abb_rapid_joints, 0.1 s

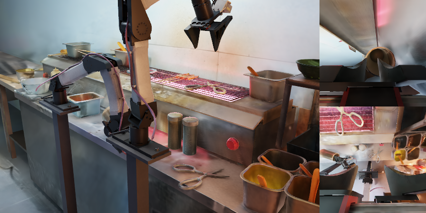R joints -12 85 111 -88 -5 -9, 267 -337 439, 47 -1 -88, -2 -100 0, 87. L joints -78 155 81 -63 -70 -35, 202 77 54, 87 44 -23, -31 13 -94, 36. Camera -578 -1022 575, 64 70 -32, 74 -68 0
T_ROB_R: MoveAbsJ [-11.8,84.6,110.8,-88.3,-4.9,-9.5], vmax, fine, tool0;
T_ROB_R: g_MoveTo 87.0;
T_ROB_L: MoveAbsJ [-78.0,155.5,80.7,-62.9,-70.2,-34.7], vmax, fine, tool0;
T_ROB_L: g_MoveTo 36.0;

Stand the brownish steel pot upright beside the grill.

T_ROB_L: MoveAbsJ [-74.7,149.7,74.0,-56.6,-71.5,-29.3], vmax, fine, tool0;
